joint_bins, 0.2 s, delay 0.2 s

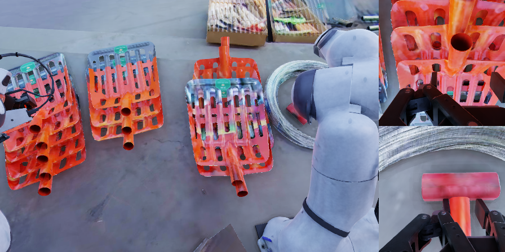R joints 1 44 -41 -103 40 104 4, 467 -559 35, -22 42 -88, 90 44 -2, 38. L joints -23 2 43 -131 -3 146 3, 545 498 212, 23 6 -97, -30 95 -1, 70. Camera 65 18 940, 41 -8 -91, -19 -98 0

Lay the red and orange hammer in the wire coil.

127 127 130 127 127 129 129 201 128 128 128 128 128 128 128 203
